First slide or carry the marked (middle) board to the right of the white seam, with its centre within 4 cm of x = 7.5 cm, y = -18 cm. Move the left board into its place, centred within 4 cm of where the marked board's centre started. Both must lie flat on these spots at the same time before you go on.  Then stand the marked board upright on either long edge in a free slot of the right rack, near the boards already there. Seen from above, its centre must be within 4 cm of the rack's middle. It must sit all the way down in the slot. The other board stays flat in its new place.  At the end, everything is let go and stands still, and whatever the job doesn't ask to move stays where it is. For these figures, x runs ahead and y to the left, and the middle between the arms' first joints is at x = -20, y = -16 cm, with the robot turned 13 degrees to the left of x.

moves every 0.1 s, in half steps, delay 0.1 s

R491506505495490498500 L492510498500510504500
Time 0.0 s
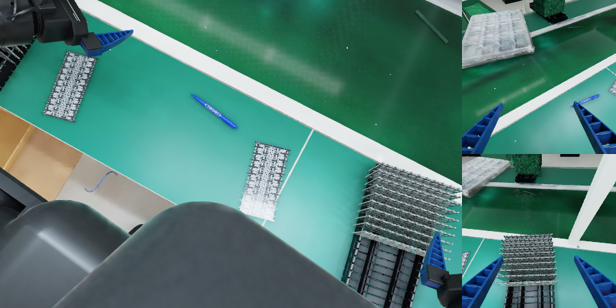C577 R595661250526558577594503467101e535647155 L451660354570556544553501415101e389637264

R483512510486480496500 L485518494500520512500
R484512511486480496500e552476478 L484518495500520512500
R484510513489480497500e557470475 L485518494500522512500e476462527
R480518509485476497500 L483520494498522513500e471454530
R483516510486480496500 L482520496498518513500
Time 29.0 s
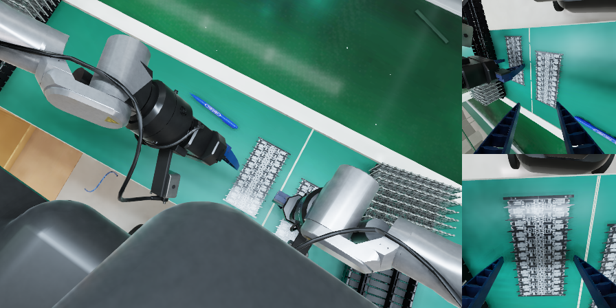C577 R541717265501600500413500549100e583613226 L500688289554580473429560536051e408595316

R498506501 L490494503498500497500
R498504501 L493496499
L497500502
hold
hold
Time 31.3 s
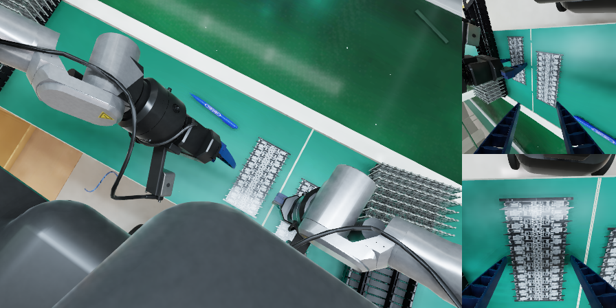C577 R540719265500600500412500548078e582614227 L499688289555579472430562535051e406594315

R503502496500500500482
R503502496500500500484
R501502497500500500484
R501502497499500498484
R501502497
R501502497
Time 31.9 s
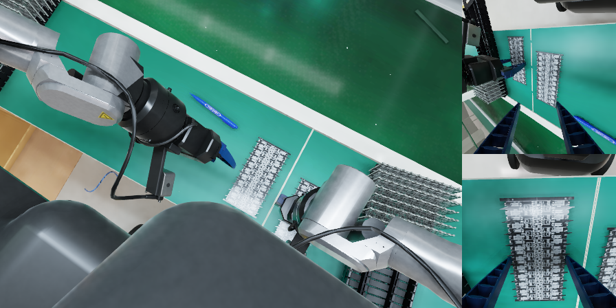C577 R540719265500600500412500548076e582614226 L499688289555579472430562535051e406594315

R501502497
R503502496
R503502496
R503502496
R503502496
R503502496
R501490497500508500490 L502498492494498490500
R500478496500518500490 L506496483490496478500
R500474500501516502490 L498502485489494481500
R498474501499522503490 L501502481487494477495
R500472500499532503490 L503500477485492469495
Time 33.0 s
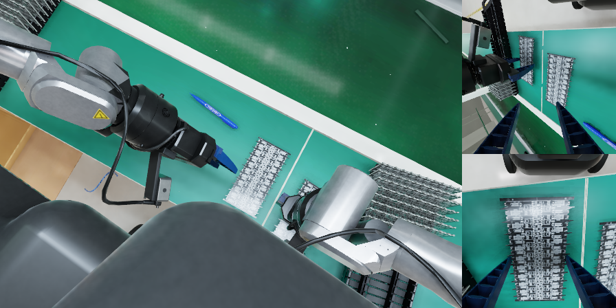C577 R540715263499600499420500560076e583613225 L500687285567568468440574531049e401599310

R498470501501534502490 L510496474481490462494e422606413
R497472499501534502490 L507496471478488457500e418624378
R496472497499534503490 L507492476476486454500e430626363
R496472497499534503490 L503494480477484455500e453612363
R497472499499534503490 L501500486481484465495
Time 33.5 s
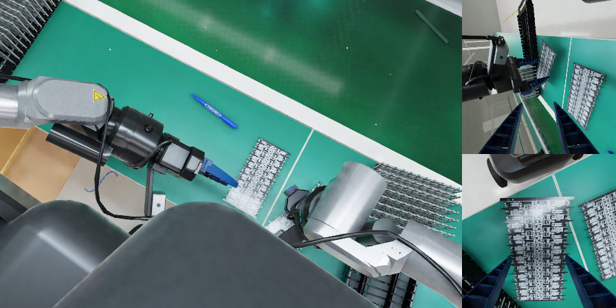C577 R539708263497600500444499583076e585611223 L502685278586536464468593516044e390621290

R496472497499534503490 L508496482482490469495
R499472498499534503490 L512496484484492468495
R496472497499534503490 L513498486486492471500
R497472499501534502490 L516502489491494484500
R497472499501532502490 L517502490497498495500
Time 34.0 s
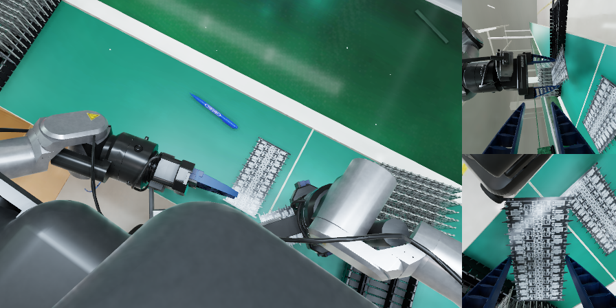C577 R538701263495600500474499596076e587609221 L505685273594509467491600503037e392637272

R499482498499518503490e506478503 L512500493
R499484498499516503490e506474506 L513500495
R504480500500524500490 L516502496
R500480500500522500490 L515500494
R498482501500518500490 L513500495e506510490
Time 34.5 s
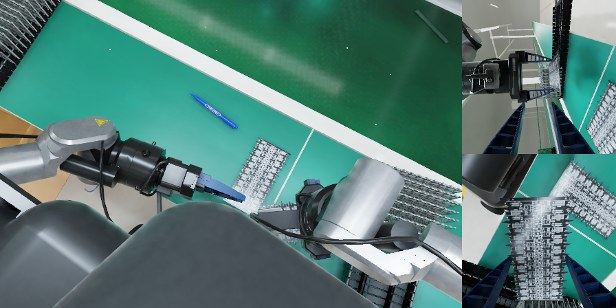C577 R538697262493600500494499600076e588605221 L508685271594508466492600503037e394639271

R498482501500518500490 L514500497e506510490
R500484500501518502490e505478502 L513498499
R500484500501514502490e505474504 L511500499
R504486500500512500490 L511500499
R500488500500514500490 L510500497
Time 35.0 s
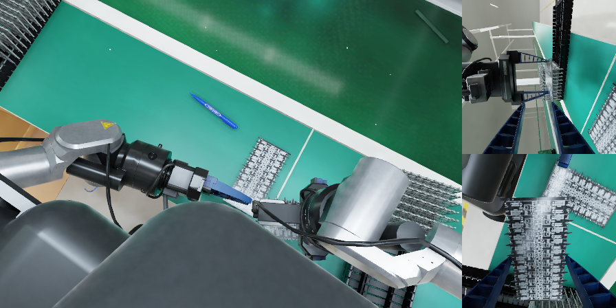C577 R537694262492600501508500600076e589603221 L511685270594508466492600503037e395641270

R500488500500514500490 L510500497
R500488500500512500490 L510500497
R501488502500512500490 L511500499
R501488502500508500490e503478505 L508500498
R501488502502508499490e503474505 L504500500
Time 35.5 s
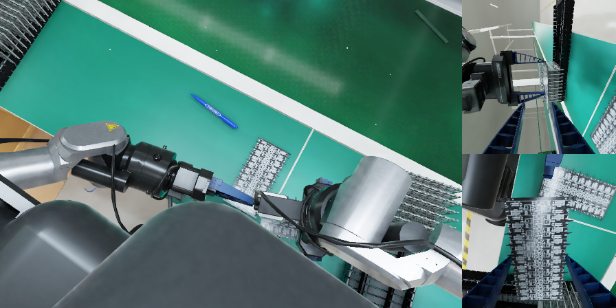C577 R537691261492600501520500598076e589602221 L513685270594508466492600503037e396641270

R503488501502510499490
R500490500501512502490
R500490500501512502490
R500488500500512500490
R499490498500512500490
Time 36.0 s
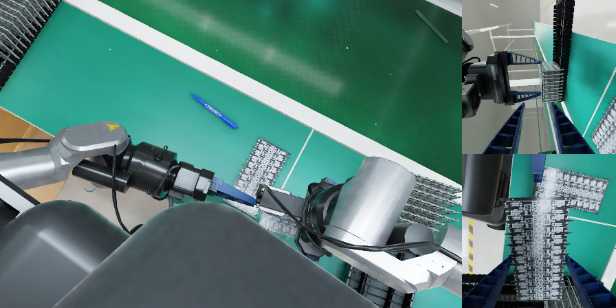C577 R537689261492600502531500595076e590598221 L513685269594508466492600503037e396642270

R500492500
R501496502e500486504
Re500486504
R503498501
hold
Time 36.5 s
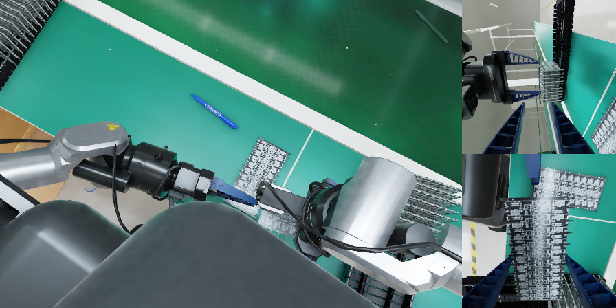C577 R536688261492600503534500594076e590597222 L513685269594508466492600503037e397642270

hold
L508502498500498500489
L516502496500500500489
L518502492500500500494
L516502496
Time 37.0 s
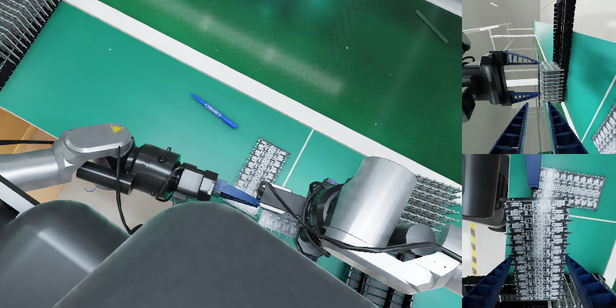C577 R537688261492600503534500594076e590597222 L515685269594508467492600503027e397643270

L512500493
L510500494
L510500494500502500490
L511500496500502500490
L510502497500500500495
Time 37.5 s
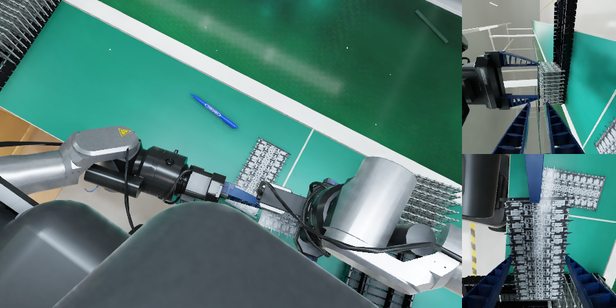C577 R537688261492600503534500594076e590597222 L519686268594509467492600503017e400644270

L509502495
L509502495
L510502497
L510502497
L510502497
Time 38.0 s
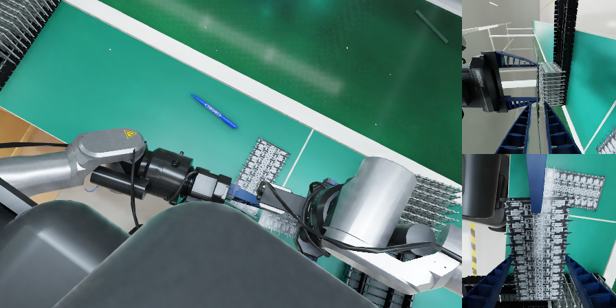C577 R537688261492600503534500594076e590597222 L521686267594509467492600503017e401645271

L505500497
L505500497500500500495
L507500496500500500495
L510500494
L507500496
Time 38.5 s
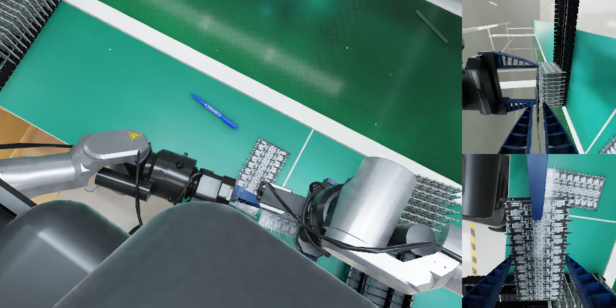C577 R537688261492600503534500594076e590597222 L523686267594509467492600503013e402646271

L502500499500500500488
L500500500500500500488
hold
hold
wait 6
R500500500500500500516
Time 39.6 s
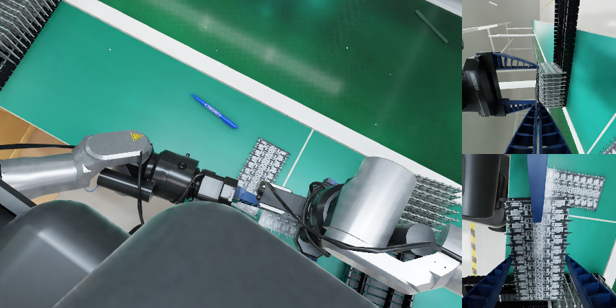C577 R537688261492600503534500594076e590597222 L524687266594509467492600503002e403646271

R500500500500500500516
R500500500500500500512
hold
hold
hold
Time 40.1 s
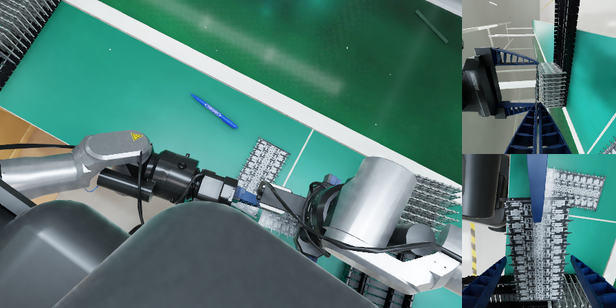C577 R537688261492600503534500594091e590596222 L524686266594509467492600503002e403646271

hold
R502496499500500500510 L500500500487500505499
R502492499500500500510 L500500500475498509499
R501490502500498500505 L498502501472498511499
R501490502 L497504499475498509499
R501490502 L498504501462496514499
R501490502 L498504501442494523499
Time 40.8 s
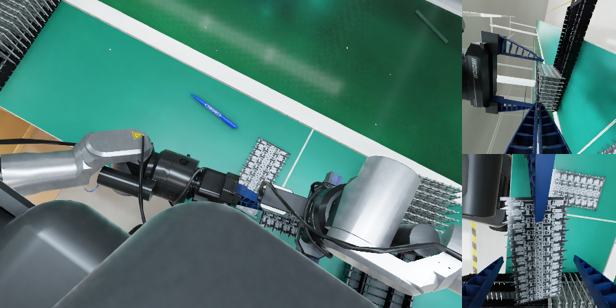C577 R537686261492600503533500594100e590595221 L524686266594508467482594472002e403645274

R502488503e500480504 L498502501437496523499
R502492503e500482504 L500502500464498513499
R504494503502500499476 L498504501449496519499e501496511
R503494498500500500476 L498504501413492533499e502492520
R506496499500500500460 L499504503409492535499
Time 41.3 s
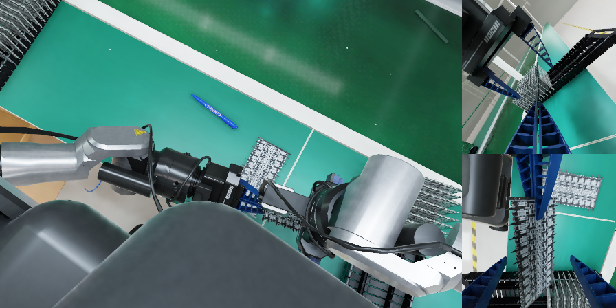C577 R537684261492600503534500594078e590593221 L524686266594508467468554422002e403643279

R507498501500500500472 L498502501413492533499
R504500500500500500460 L498504501434494525499
R501500502500500500468 L497504499455498518499
R501500502500500500481 L498504501480500509499
L498506501e500502496
